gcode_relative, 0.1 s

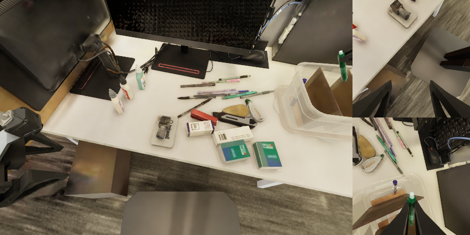R 532 -381 213, 49 34 -80, 85 -40 34, 8. L 292 243 171, 24 -43 -87, -87 -50 0, 56. Base. Camera 219 26 461, 50 0 -87, 0 -100 0

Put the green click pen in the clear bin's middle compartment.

T1 G91 G1 X0.3 Y-6.1 Z-1.1 A4.3 B-0.8 C-0.2 S0.0
T2 G91 G1 X0.0 Y0.0 Z0.0 A0.0 B0.0 C0.0 S57.2
